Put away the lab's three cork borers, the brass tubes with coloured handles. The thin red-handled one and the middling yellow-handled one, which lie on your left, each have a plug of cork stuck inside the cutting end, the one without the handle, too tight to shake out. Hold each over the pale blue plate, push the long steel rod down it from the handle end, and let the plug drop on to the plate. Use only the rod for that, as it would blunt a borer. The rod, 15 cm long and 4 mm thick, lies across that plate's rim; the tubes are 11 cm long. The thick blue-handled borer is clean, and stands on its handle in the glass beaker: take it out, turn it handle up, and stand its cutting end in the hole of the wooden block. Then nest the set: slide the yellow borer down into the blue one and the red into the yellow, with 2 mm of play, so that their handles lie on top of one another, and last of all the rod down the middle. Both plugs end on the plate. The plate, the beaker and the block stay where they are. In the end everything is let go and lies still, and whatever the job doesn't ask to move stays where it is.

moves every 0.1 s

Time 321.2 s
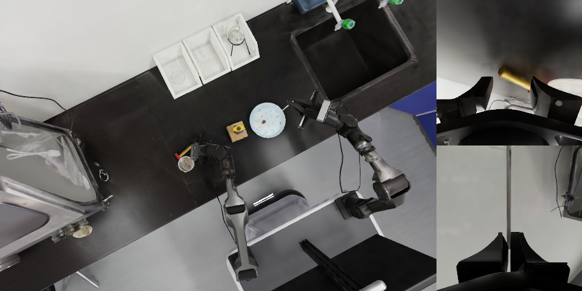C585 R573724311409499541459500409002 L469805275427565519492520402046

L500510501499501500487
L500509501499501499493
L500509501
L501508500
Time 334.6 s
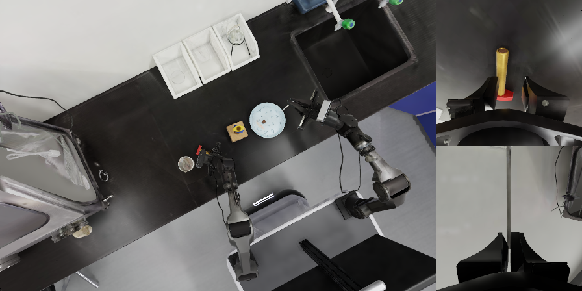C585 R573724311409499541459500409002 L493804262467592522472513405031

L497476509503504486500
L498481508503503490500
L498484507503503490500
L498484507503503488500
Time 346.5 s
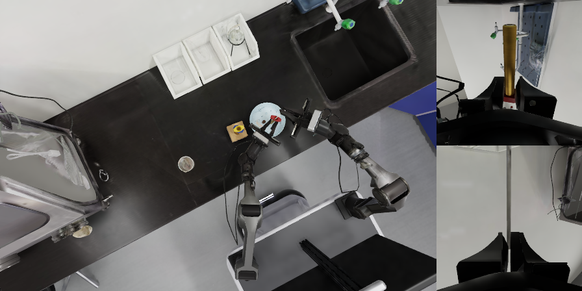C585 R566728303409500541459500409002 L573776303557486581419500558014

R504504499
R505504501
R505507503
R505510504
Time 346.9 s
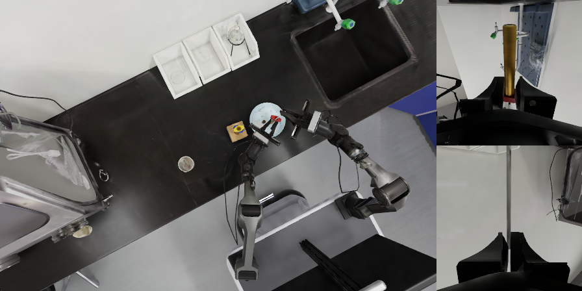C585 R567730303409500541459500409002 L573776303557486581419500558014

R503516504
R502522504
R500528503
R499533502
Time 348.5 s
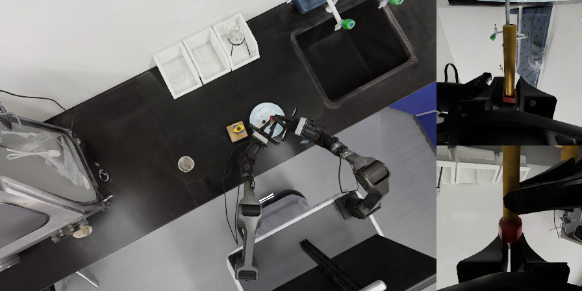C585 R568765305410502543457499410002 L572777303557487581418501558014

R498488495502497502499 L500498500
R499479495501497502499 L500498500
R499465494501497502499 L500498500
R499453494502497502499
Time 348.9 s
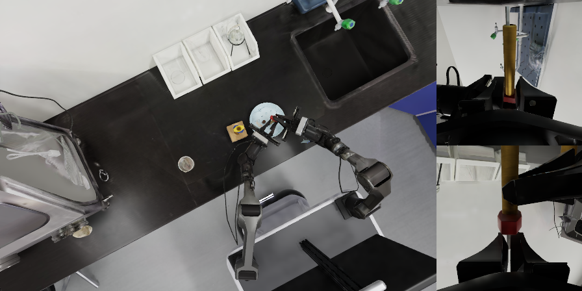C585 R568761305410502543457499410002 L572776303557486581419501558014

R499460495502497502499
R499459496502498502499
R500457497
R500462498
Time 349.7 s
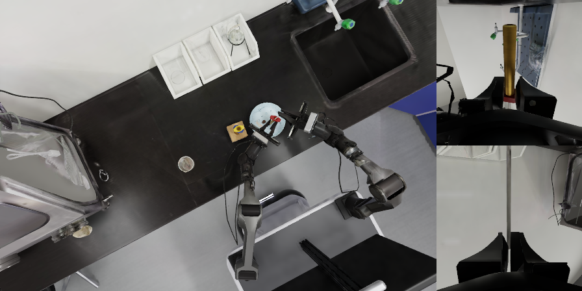C585 R567739304409500542458500409002 L572776303557486581419501558014

R506457500
R506466501
R515472503
R524478507
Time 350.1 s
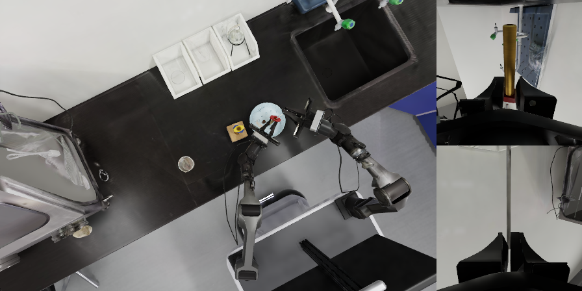C585 R570728304409499541459500409002 L572776303557486581418501558014

R534484510 L496493499500499500490
R538487510 L491486499501498500490
R526492506 L487473499503497499490
R514498503 L484463499505495499490
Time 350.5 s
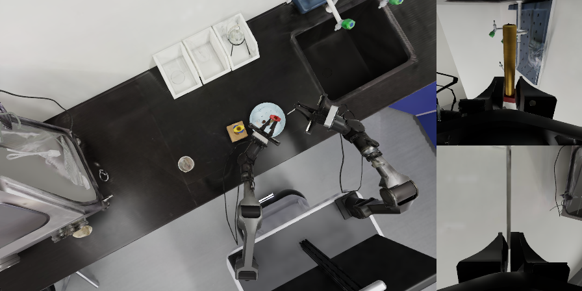C585 R579723307409499542458501409002 L571773303557486581418499557014

R505501501 L485465499504495498490
R502502501 L485464498505494498490
R503501502 L485464498505493498490
R503501502 L484464498506492498490
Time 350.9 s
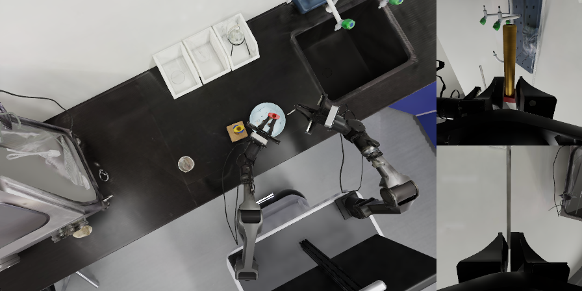C585 R579723307409499541459501409002 L567759303551479583415497552014

R503501502 L481463497506490497490
R501501502 L479463495505489497490
R501500501 L478465494505489497490
L474468493504488497490
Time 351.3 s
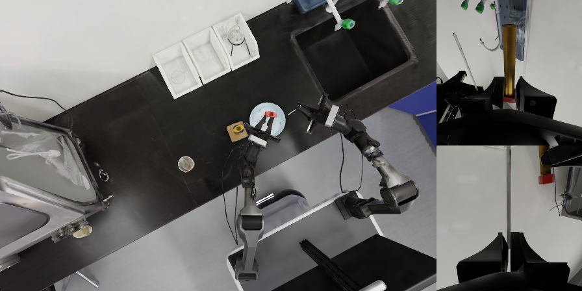C585 R580724307409499541459500409002 L560744302540471587409495540014

L470471491503486497490
L472479492501487497490
L467491491498484497490
L463501489496482497490
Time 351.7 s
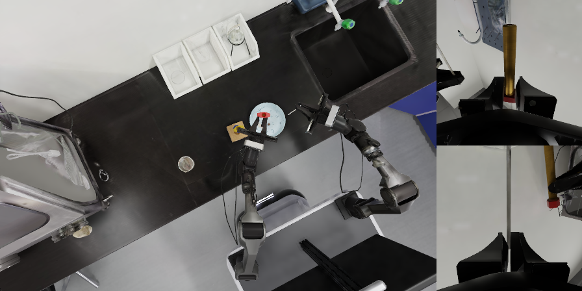C585 R580724307409499541459500409002 L549736300523468592403498524014

L462518488492482498490
L465529489490483499490
L474529491491487500490
L482530493492491501490
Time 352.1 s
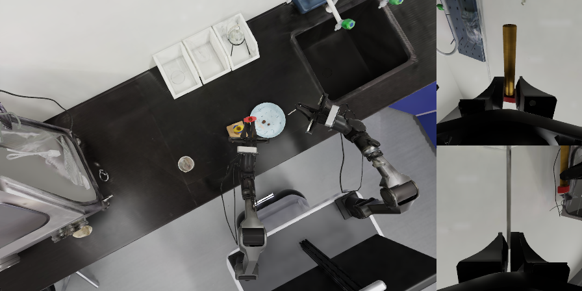C585 R580724307409499541459500409002 L538741296505476597400502506014

L487528494493494502490
L491526494494496502490
L494523495495497503490
L496518496497498503490
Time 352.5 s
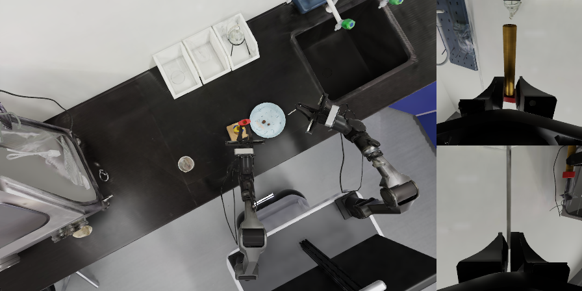C585 R580724307409499541459500409002 L533749294497483599400503497014

L498515497498500503490
L500514498
L501513499
L502514499500501503490
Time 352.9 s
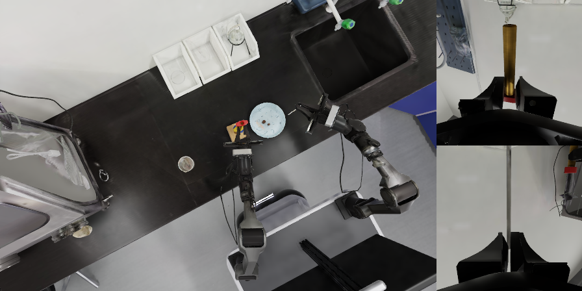C585 R580724307409499541459500409002 L530750294495485599400503495014

L503515499
L503518499499502503490
L503518499499502503490
L505516500499502502490
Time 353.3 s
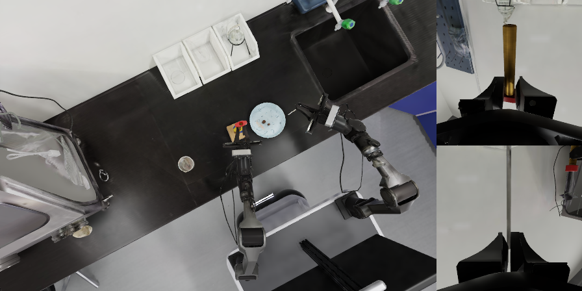C585 R580724307409499541459500409002 L530751293494485599400502494014

L505514500499503502490
L506512500499503503490
L506513500499503503490
L507512500500503503490
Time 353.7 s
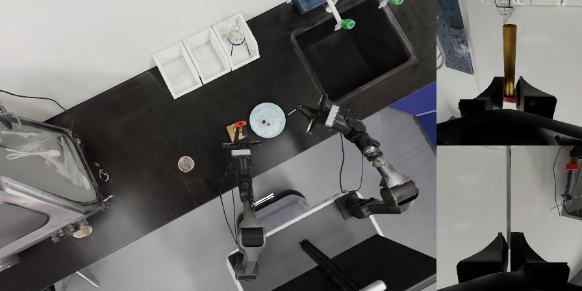C585 R580724307409499541459500409002 L530753293494485599400502494014

L506511500500502502490
L505507500
L502503500
L501499500
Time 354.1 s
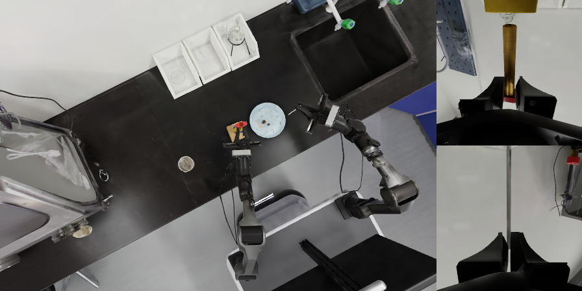C585 R580724307409499541459500409002 L530755293496485599400500496014

hold
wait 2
L499501500
L499503499
L499505499
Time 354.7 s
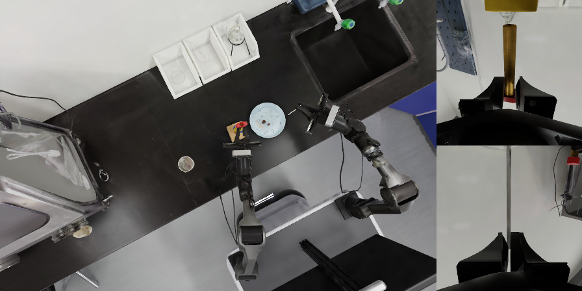C585 R580724307409499541459500409002 L530755293496485599400500496014

L499507499
L499510500
L500511500
L500512501
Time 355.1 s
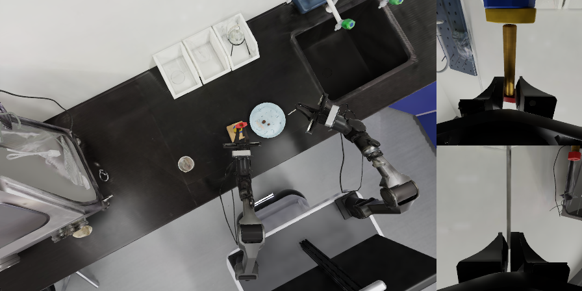C585 R580724307409499541459500409002 L530758293496485599400500496014

L500512501
L500510501
L501509501
L500509502
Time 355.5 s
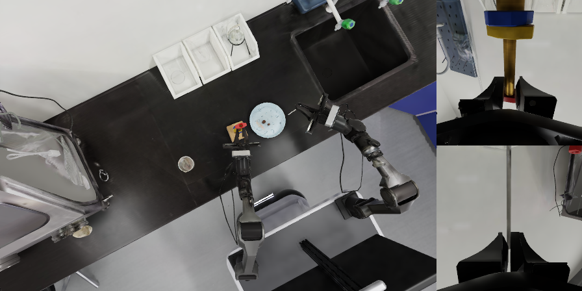C585 R580724307409499541459500409002 L530761293496485599400500496014

L500509502
L500506502
L500502502
L500498502
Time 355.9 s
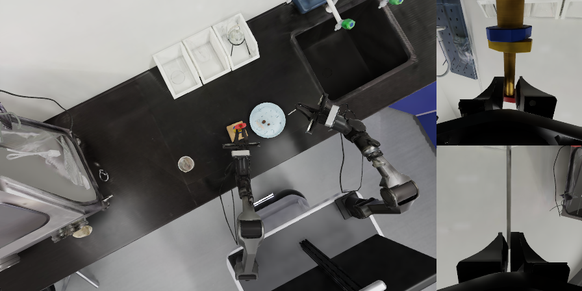C585 R580724307409499541459500409002 L530764293496486599400500496014

L500496502
L500495502
L500495501
L500496501
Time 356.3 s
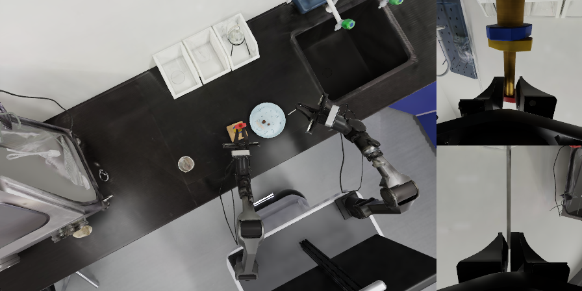C585 R580724307409499541459500409002 L530764293496486599400500496014

L500498501
L500498501
hold
hold
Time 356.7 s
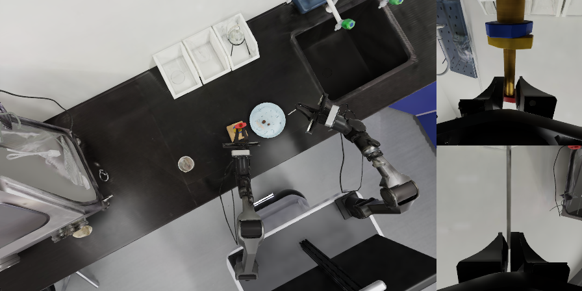C585 R580724307409499541459500409002 L530763294496485599400500496014

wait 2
L500505500
L500509500
L500515500
L500518500
L500518500
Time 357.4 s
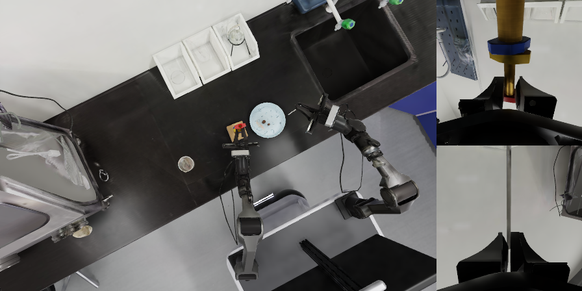C585 R580724307409499541459500409002 L530767294496486599400500496014

L500517500
L500513500
L500511500
L500506500501500500540
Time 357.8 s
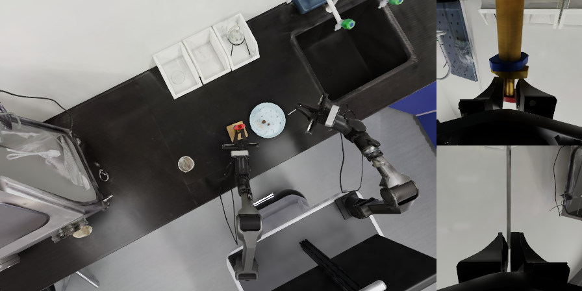C585 R580724307409499541459500409002 L530773294496485599400500496018

L500504500500500500540
L500504500499500500540
L500503499499500500521
L500502499500500500506
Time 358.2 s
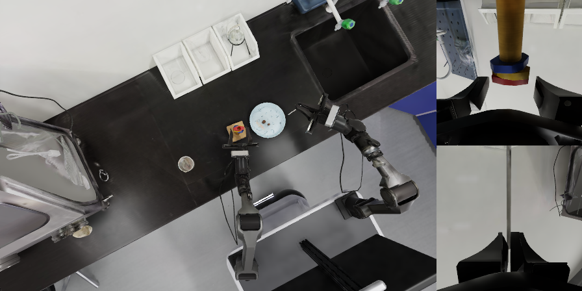C585 R580724307409499541459500409002 L530773294496485599400500496061

L500503500
L500502500
L500503500
L500503500
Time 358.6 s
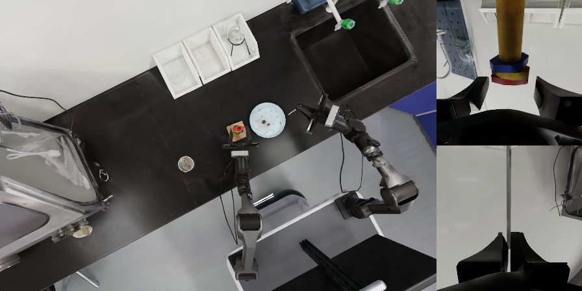C585 R580724307409499541459500409002 L530773294496484599400500496061

L500502500
R488499501 L500500493
R476499502501500499499 L501498486499500500500
R464500503 L501492479
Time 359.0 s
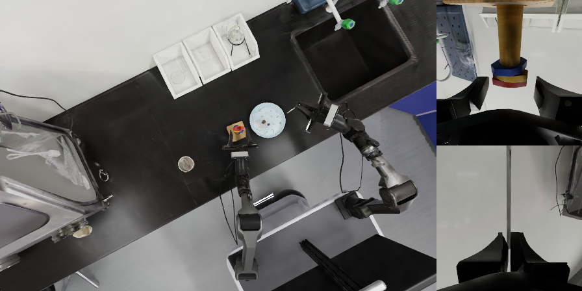C585 R577721308409498542458503409002 L530776291496488599400500496061

R455505501 L501481474
R456506502499501500499 L501473474504500500500
R457506500 L499466473504500500500
R457505497 L498462471504500500500
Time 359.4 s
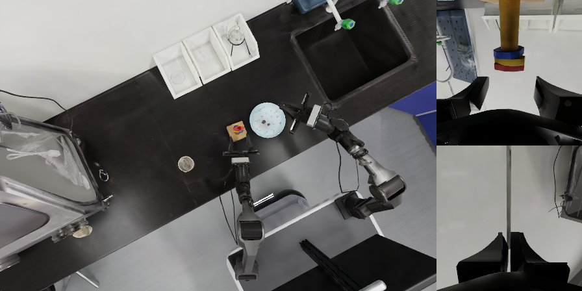C585 R562722308409498542458502409002 L530771284496492600400500496061

R458504496 L497461471504500500500
R457504492 L492469467500500500500
R457504489 L488480464495500500500
R459504487 L486489463491501500500
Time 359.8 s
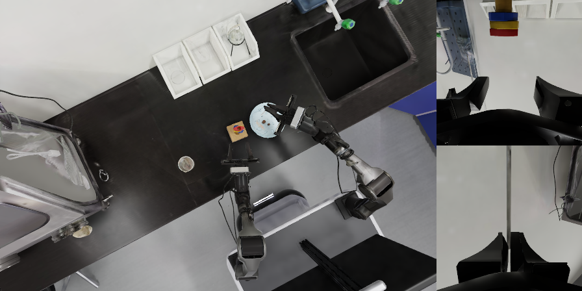C585 R548724306410499543457501410002 L528759274496491600400500496061

R459504484500500500499 L484499462487501500500
R460503482 L484506460484500500500
R463502481 L484511461483500499500
R474500485 L489512473487500499500
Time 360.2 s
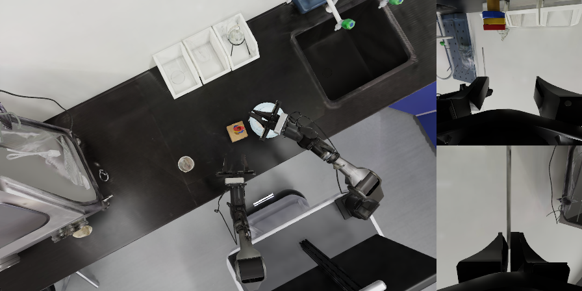C585 R535727301410499543457499410002 L522756261496503600400500496061

R479500485502499499499 L494514486491500499500
R482499486 L498514494494500499500
R482498485502498500499 L500515497495499499500
R484498485503498500499 L499514498496499499500
